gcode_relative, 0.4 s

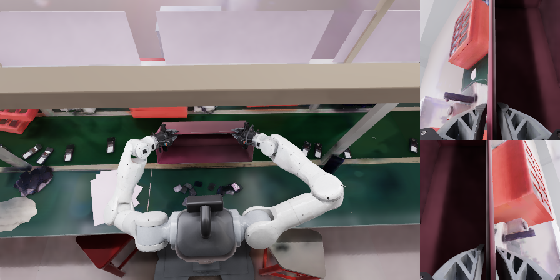R 517 -169 325, 61 64 -46, 61 0 79, 10. L 517 146 324, 61 -65 -46, -61 0 -80, 10. Camera -135 2 1347, 51 -3 -86, -3 -100 1

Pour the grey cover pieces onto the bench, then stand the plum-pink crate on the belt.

T1 G91 G1 X19.0 Y2.3 Z-5.0 A-0.3 B6.2 C0.1 S0.0
T2 G91 G1 X17.9 Y2.4 Z-6.1 A0.1 B6.3 C-0.1 S0.0
